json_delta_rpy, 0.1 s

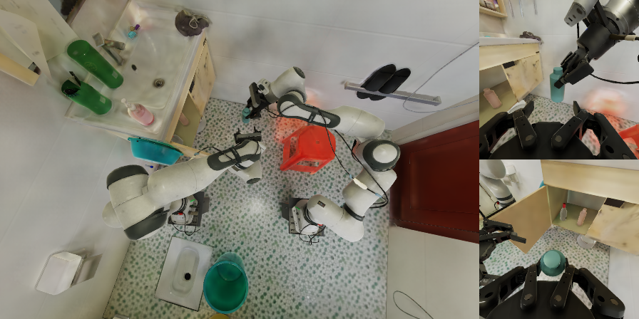R 544 18 730, -15 64 -75, 97 24 1, 51. L 457 11 719, 92 14 -37, 15 -99 0, 89. Camera 72 -1 1550, 23 5 -97, 7 -100 -3

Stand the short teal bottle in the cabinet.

{"right": {"position": {"x": -0.5, "y": 1.9, "z": 0.6}, "rotation": {"roll": -0.2, "pitch": 0.3, "yaw": 0.4}, "grip": 0.12}}
